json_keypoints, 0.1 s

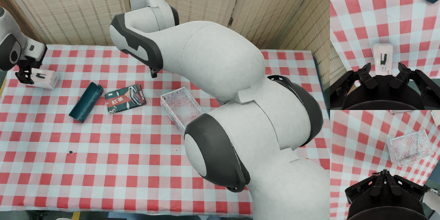R 601 46 133, -25 -4 -97, -91 -33 25, 1. L 624 540 78, 1 16 -99, -99 11 1, 85. Camera 145 -18 869, 38 2 -92, 3 -100 -1
{"right": {"points": [630.9, 50.7, 249.6, 610.9, 49.4, 130.8, 591.6, 42.4, 136.1]}, "left": {"points": [623.1, 520.7, 196.3, 572.3, 545.6, 78.2, 676.4, 534.4, 77.5]}}

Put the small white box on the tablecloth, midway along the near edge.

{"right": {"points": [631.0, 50.9, 249.5, 610.5, 49.4, 130.9, 592.2, 42.8, 135.8]}, "left": {"points": [627.8, 526.1, 153.7, 577.2, 551.9, 35.7, 681.6, 540.7, 35.2]}}
